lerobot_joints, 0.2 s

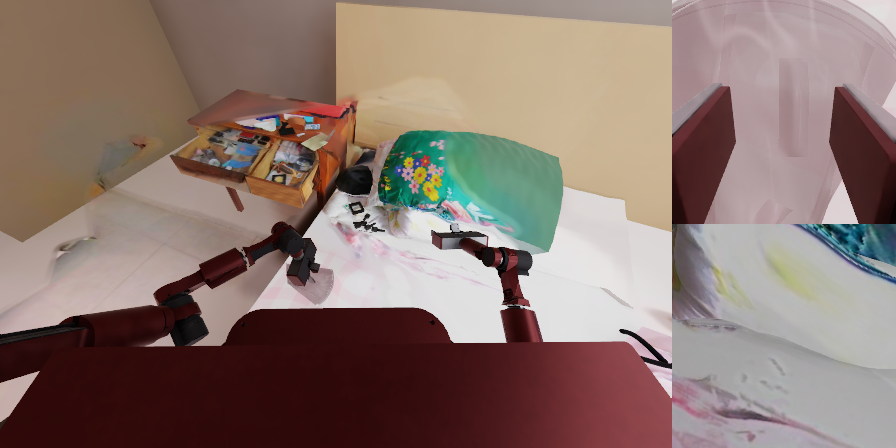R joints 112 -76 -86 -78 17 51 -9, 642 -437 201, 77 -3 -64, 0 -100 4, 92. L joints -116 -95 147 -65 -32 74 53, 511 95 99, -6 -27 -96, -97 23 0, 37. Torso joints 39. Base. Camera 95 3 938, 63 0 -78, -1 -100 0
{"right_j1.pos": 111.8, "right_j2.pos": -75.8, "right_j3.pos": -85.9, "right_j4.pos": -78.3, "right_j5.pos": 16.6, "right_j6.pos": 51.1, "right_j7.pos": -9.4, "right_grip.pos": 100, "left_j1.pos": -116.5, "left_j2.pos": -94.8, "left_j3.pos": 146.6, "left_j4.pos": -65.1, "left_j5.pos": -32.2, "left_j6.pos": 74.2, "left_j7.pos": 52.9, "left_grip.pos": 40, "t1.pos": 39.0, "forward.pos": 0.0, "left.pos": 0.0, "turn_left.pos": 0.0}

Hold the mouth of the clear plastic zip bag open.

{"right_j1.pos": 111.8, "right_j2.pos": -75.8, "right_j3.pos": -85.9, "right_j4.pos": -78.3, "right_j5.pos": 16.6, "right_j6.pos": 51.1, "right_j7.pos": -9.4, "right_grip.pos": 99, "left_j1.pos": -116.2, "left_j2.pos": -95.6, "left_j3.pos": 147.6, "left_j4.pos": -63.5, "left_j5.pos": -30.5, "left_j6.pos": 74.1, "left_j7.pos": 52.1, "left_grip.pos": 33, "t1.pos": 39.0, "forward.pos": -0.2, "left.pos": 0.1, "turn_left.pos": 0.0}
